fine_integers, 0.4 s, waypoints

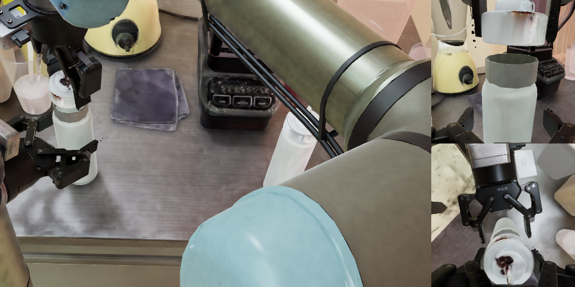R 533 134 225, 1 0 -100, 72 69 0, 60. L 534 135 123, 78 -57 -26, -59 -81 0, 87. Camera -3 0 801, 61 -11 -79, -3 -99 12
53295,13422,22531,12335,28824,34,5968,53353,13527,12258,21201,-6857,16319,8716

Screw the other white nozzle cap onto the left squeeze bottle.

53334,13443,21932,12329,28852,-14,2020,53669,13221,12209,21189,-6847,16330,8356
